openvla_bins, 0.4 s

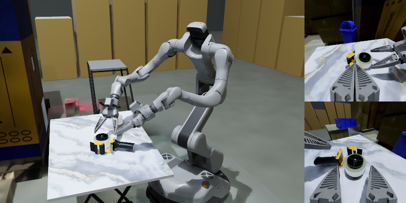R -292 191 1710, -17 83 -53, -98 -7 20, 118. L -196 179 1602, -82 56 14, -7 -33 94, 0. Base. Camera 835, 0 -94 -34

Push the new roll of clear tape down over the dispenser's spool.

done
